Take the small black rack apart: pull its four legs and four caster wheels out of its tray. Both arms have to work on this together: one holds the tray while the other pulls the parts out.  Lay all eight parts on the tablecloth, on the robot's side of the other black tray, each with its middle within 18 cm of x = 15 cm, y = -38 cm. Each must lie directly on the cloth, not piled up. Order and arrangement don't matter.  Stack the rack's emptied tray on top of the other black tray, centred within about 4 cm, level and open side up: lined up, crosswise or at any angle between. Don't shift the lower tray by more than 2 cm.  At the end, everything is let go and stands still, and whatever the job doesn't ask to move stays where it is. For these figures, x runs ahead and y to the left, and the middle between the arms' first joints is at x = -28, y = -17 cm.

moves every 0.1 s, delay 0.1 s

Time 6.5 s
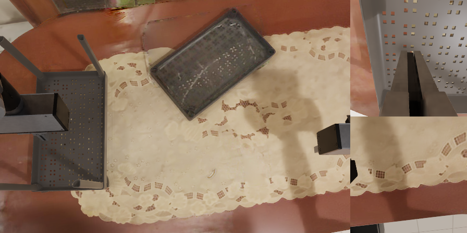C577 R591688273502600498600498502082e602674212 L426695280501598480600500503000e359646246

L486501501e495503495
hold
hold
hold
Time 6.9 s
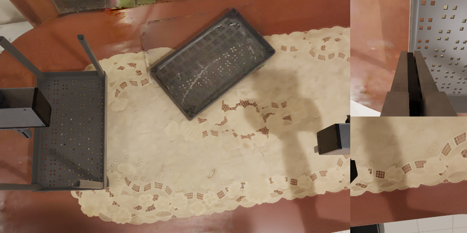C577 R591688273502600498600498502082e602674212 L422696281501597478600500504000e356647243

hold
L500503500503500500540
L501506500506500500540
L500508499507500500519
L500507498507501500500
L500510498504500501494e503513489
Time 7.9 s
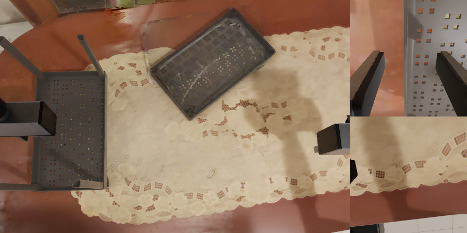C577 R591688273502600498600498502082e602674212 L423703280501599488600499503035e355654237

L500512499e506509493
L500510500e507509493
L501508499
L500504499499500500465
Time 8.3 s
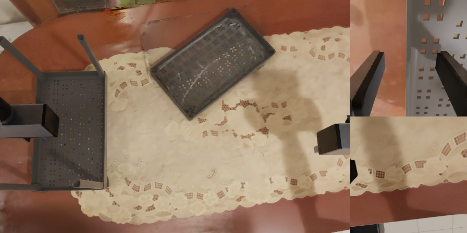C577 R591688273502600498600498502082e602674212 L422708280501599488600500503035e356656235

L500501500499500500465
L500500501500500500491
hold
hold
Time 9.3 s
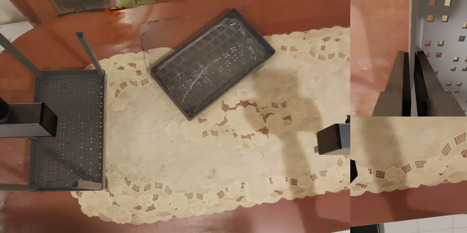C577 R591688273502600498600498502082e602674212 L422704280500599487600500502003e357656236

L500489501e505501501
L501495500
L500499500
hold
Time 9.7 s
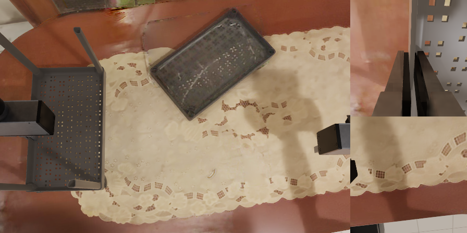C577 R591688273502600498600498502082e602674212 L422701280501599487600500503003e358655237

hold
L509498500e503496505
L529493498501498499498e508487517
L547488494501496499498e514477529
L552487491500496500498e518469535
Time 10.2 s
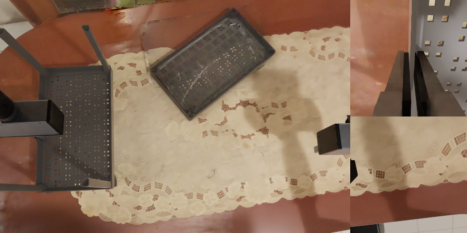C577 R591688273502600498600498502082e602674212 L433698279502599488600499507003e361650242

L542491489500496502498e517470530
L524495492500497502498e511479519
L510497498e504491508
L502499500
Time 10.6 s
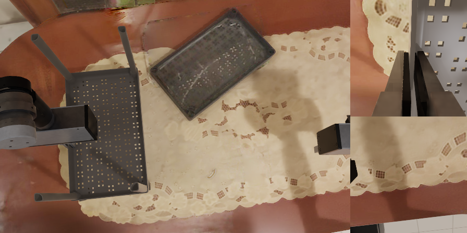C577 R591688273502600498600498502082e602674212 L446696275501599487599500511003e366642251

hold
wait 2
R497501501500498501500e499500499
R487504503501491503500e498502497
R474508505503483506500e496503493
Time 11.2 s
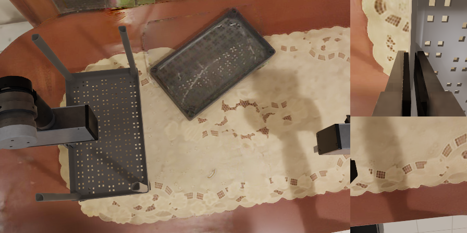C577 R589688274500600500600500508082e601674211 L446696275501599487599500511003e366642252

R461511505505476510500e494505490
R450512504506471513500e493506488
R437512501507466516500e491507486
R427508495509464519500e490507484
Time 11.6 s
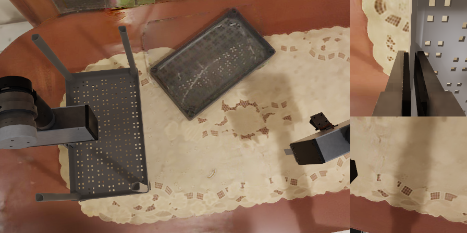C577 R571692276483598505589513544082e599676208 L446696275501599487599500511003e366642252

R420502490511464522500e489508482
R417495484513464524500e489507481
R416487479514467526500e489507481
R420479475514470528500e489506481
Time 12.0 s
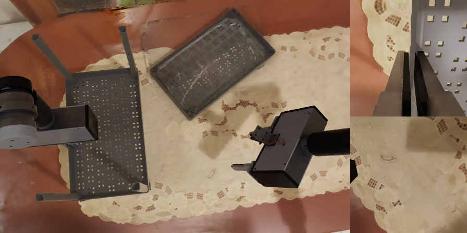C577 R536691271448585503545524586082e595679201 L446696275501599487599500511003e366642252

R427473472513474528500e489506481
R436468473512480527500e490505482
R446466475512484525500e491504483
R458467478510488523500e492503485
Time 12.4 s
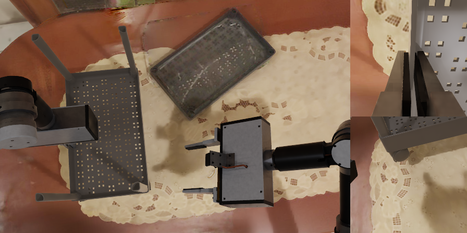C577 R506678260418557494502514599082e591681193 L446696275501599487599500511003e366642252

R469471483508492519500e493502488
R478478488505495513500e495502491
R488487493503497508500e497501496
R496496497501499503500e499500498
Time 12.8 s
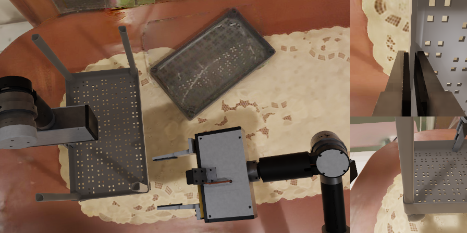C577 R494667254407536489489503599082e588682189 L446696275501599487599500511003e366642252

hold
hold
hold
hold
R494501499500500500460
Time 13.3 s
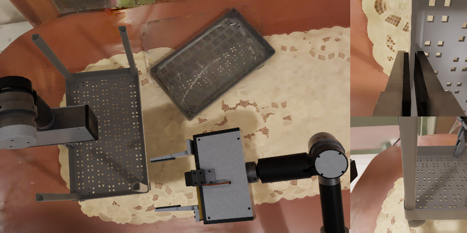C577 R494666254407534489488502599082e588682188 L446696275501599487599500511003e366642252

R488503498500500501460
R486504497500499501479
R487504496500499500490
R487503497
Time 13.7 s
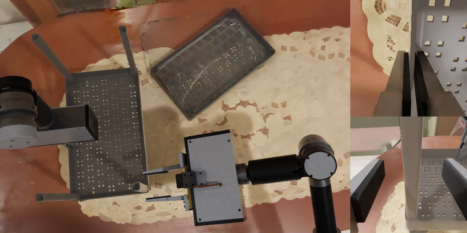C577 R489667252407534488488502599040e586683187 L446696275501599487599500511003e366642252

R487503497501500501500
R493501498501500501462
R498500499500500500463
R500500500500500500488
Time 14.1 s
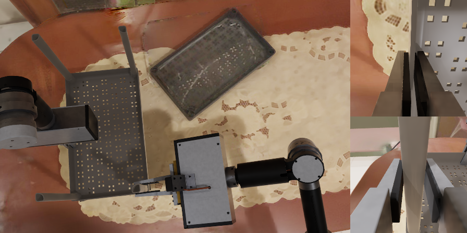C577 R485668251406533488488501599013e584683186 L446696275501599487599500511003e366642252

R500500500500500500488
R500500500500500500488
R500494500
R500488501
R500486500
R500486500
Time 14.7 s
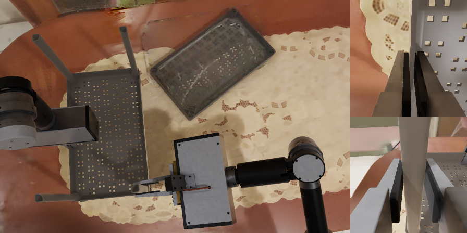C577 R485667251407534488488502599013e583683187 L447695275502599487599499510003e366642252

R500485500
R500488501
R504492501501500492490
R508493501502500483490
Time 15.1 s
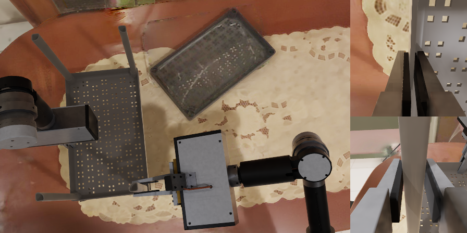C577 R485661252407536488488503599013e583682192 L446696275501599487599500511003e366642252

R509490502503499481490
R510490503504499481490
R510490503504500481490
R509490503503500481490
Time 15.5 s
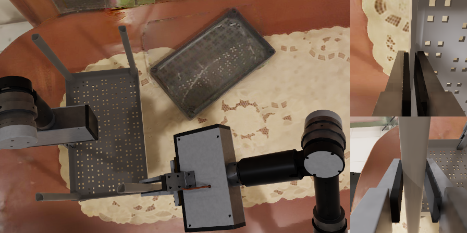C577 R490658252421560489488503599013e583678210 L446696275501599487599500511003e366642252

R504493502502500489490
R500496502
hold
hold
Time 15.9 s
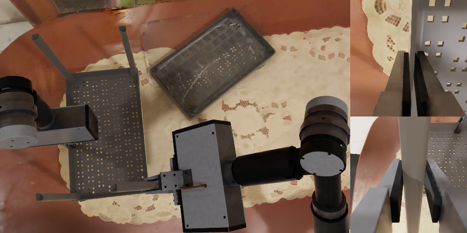C577 R492656253430570490488502599013e583673221 L446696275501599487599500511003e366642252

hold
R507510503501500497490e506501499
R529537511503502487490e520501497
R559567518504504474490e537501495
R588584520504505464490e551499493
R612584518503505459490e558496489
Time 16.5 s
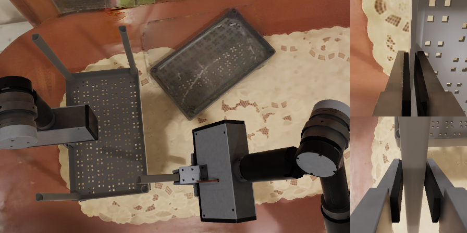C577 R509675258451587497492499600013e592673219 L446696275501599487599500511003e366642252

R625572511502504459490e560493486
R621554503500504463490e555491485
R600534497498504470490e543491487
R562517496498502481490e526493492
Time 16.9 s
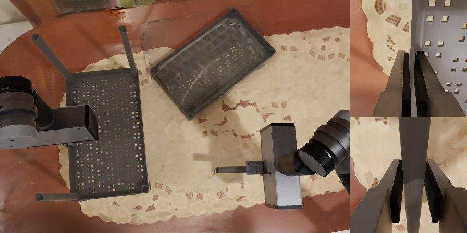C577 R563703263511599501499499600013e614670215 L446696275501599487599500511003e366642252

R524506498500500493490e511497497
R505501499
hold
hold
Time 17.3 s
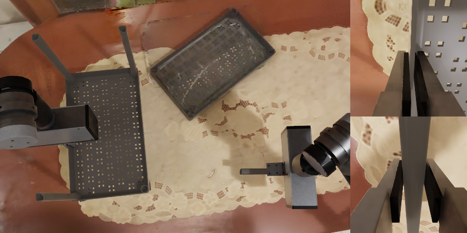C577 R569705262517599500499500600013e619669213 L446696275501599487599500511003e366642252

hold
R500505500500500497490
R500511500500500495490
R500513500500500495490
R500512500500500494490
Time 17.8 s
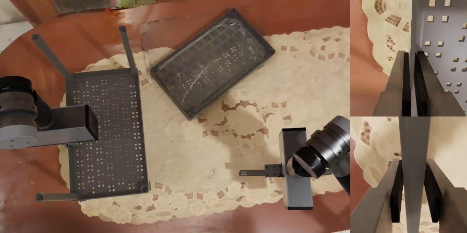C577 R570708262522598500499500600013e619669213 L446696275501599487599500511003e366642252

R500512500500500494490
R499512500500500495490
R500513499499500494490
R500512500500500494490
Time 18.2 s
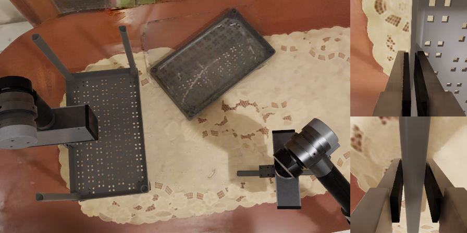C577 R570714262532595500499500600013e616670214 L446696275501599487599500511003e366642252

R499507500
R499502499500500499518
R500500500500500500518
R500500500500500500508
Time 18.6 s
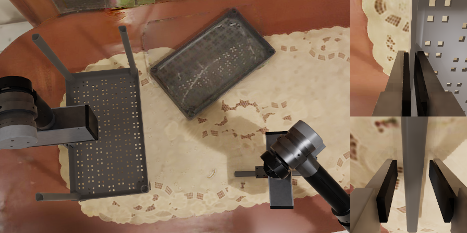C577 R570716262534594500499500600030e615670215 L446696275501599487599500511003e366642252

hold
hold
hold
R499495500500500509500
R498490500500500517500
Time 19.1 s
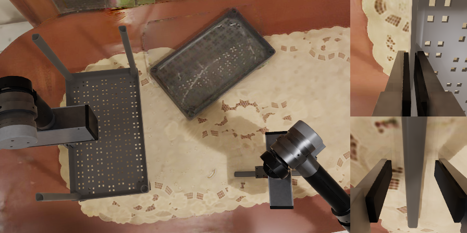C577 R568715262529596500498500600030e617670213 L446696275501599487599500511003e366642252

R502487500500501519500
R502487500500501519500
R502488500500500519518
R501489499500500519518
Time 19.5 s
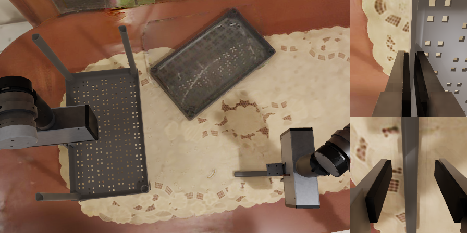C577 R568710262500600500498500600044e625669204 L446696275501599487599500511003e366642252

R502488499499501519500
R502488499499501519500
R502493500500501510500
R503499499
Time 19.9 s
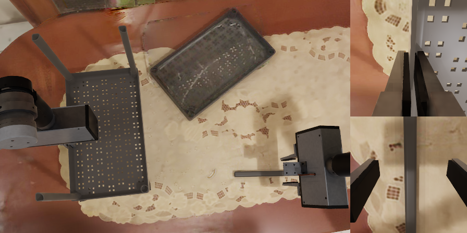C577 R568705262477597500499500600048e631668197 L446696275501599487599500511003e366642252

hold
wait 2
R495499505500500502500e497501503
R481496520501501507500e487505511
R462490539502502514500e473509523
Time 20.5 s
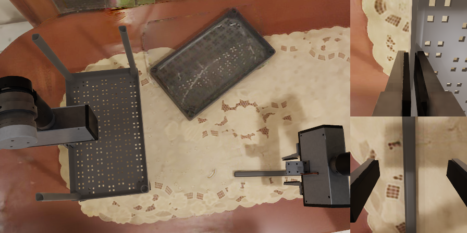C577 R567705264474596499500500600048e630669197 L446696275501599487599500511003e366642252

R444482554502502520500e459510534
R430473564502502524500e449508542
R419463568502502526500e441504547
R412455566502501528500e436498547
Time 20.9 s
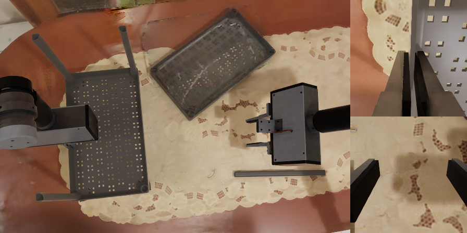C577 R537695290442581503504499600048e609671213 L446696275501599487599500511003e366642252

R408449560501500528500e433492545
R411448550500499526500e435487541
R416448540500498523500e441483535
R428455528499498519500e450482527
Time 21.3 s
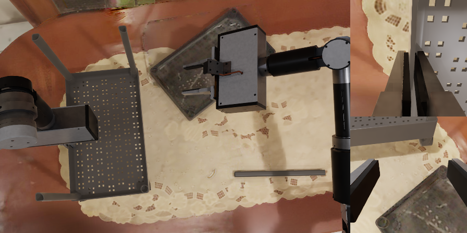C577 R500674312416553503504500600048e585668229 L446696275501599487599500511003e366642252

R445464517499498514500e462485519
R468480508499498508500e478490510
R487492503500499503500e491496505
R497498501
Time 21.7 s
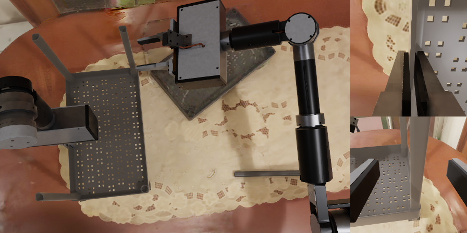C577 R484665317409542501502502600048e572663235 L446696275501599487599500511003e366642252

hold
hold
hold
R494502501500500500488
R489504502500500500488
